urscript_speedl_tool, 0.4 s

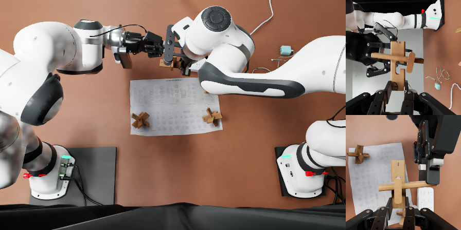R 44 806 482, -19 96 21, 10 -20 98, 27. L -1 790 539, 99 0 -17, 0 100 1, 27. Camera 1102, 1 94 33, 100 -1 0

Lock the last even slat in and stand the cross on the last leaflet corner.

speedl(in_tool([-0.003, -0.010, 0.001, 0.05, 0.04, 0.04]), a=5) # right
rq_move(254) # right
speedl(in_tool([-0.001, 0.000, 0.001, 0.00, 0.00, 0.00]), a=5) # left
rq_move(254) # left
